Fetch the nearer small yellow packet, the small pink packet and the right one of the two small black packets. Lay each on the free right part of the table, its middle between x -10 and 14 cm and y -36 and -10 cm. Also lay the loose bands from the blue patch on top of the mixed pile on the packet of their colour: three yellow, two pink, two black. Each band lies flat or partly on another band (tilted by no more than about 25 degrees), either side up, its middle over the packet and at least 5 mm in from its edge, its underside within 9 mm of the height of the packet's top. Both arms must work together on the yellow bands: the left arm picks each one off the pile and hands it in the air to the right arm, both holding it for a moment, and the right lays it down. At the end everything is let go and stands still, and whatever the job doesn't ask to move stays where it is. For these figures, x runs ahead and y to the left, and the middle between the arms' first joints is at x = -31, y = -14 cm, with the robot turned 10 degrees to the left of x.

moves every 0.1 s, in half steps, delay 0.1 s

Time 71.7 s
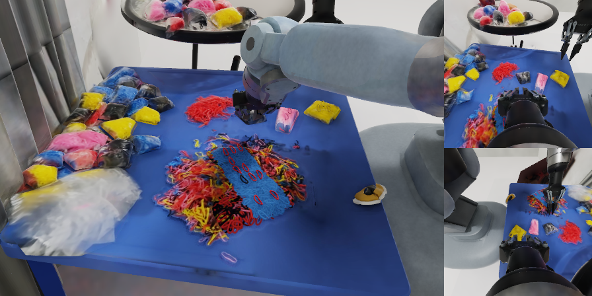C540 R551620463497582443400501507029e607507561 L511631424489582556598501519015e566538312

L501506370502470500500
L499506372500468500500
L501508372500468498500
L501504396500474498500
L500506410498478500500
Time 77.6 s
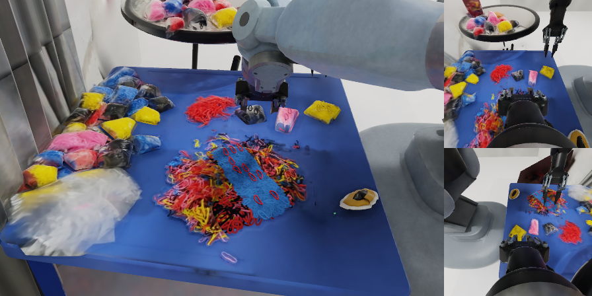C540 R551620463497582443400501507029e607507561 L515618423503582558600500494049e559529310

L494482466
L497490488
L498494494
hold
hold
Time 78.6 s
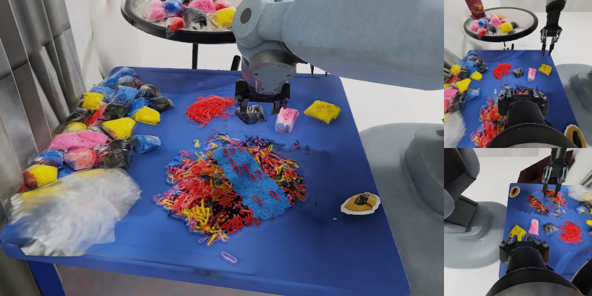C540 R551620463497582443400501507029e607507561 L515616419503581558600501494049e562526306

hold
hold
hold
hold
hold
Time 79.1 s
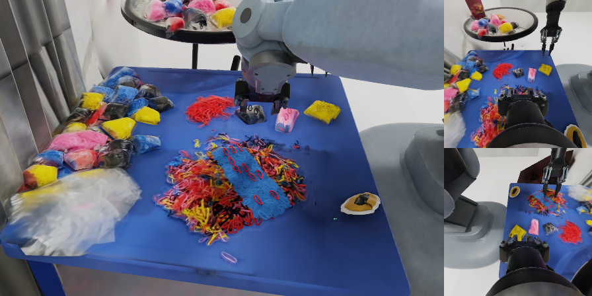C540 R551620463497582443400501507029e607507561 L515616419503581558600501494049e562526306

done
